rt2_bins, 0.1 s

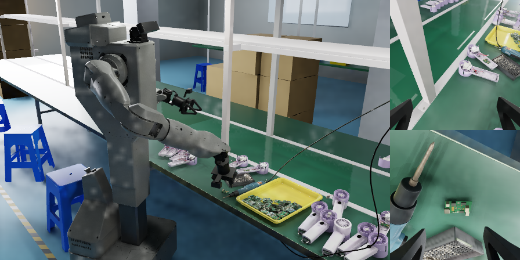R 582 -103 48, 4 33 -94, -99 11 0, 60. L 298 283 270, 94 0 -35, 1 -100 3, 89. Camera 973 -1587 879, -33 88 -34, 94 35 0

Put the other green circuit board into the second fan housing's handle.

0 128 128 127 129 128 127 104 128 128 128 128 128 128 3
